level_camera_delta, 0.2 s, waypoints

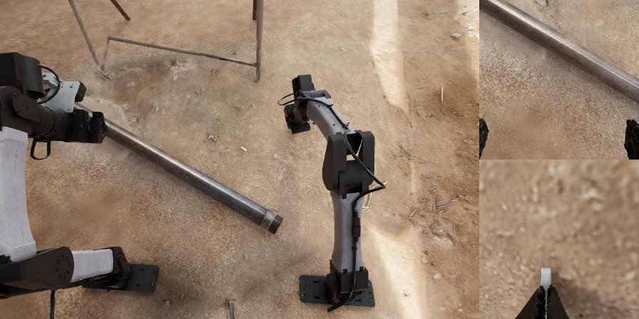R 199 790 620, -5 92 38, 24 38 -89, 5. L -358 510 380, 0 87 50, 100 1 -2, 94. Camera 822, 1 86 51, 100 -1 0

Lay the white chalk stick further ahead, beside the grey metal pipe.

R499498503501499500495
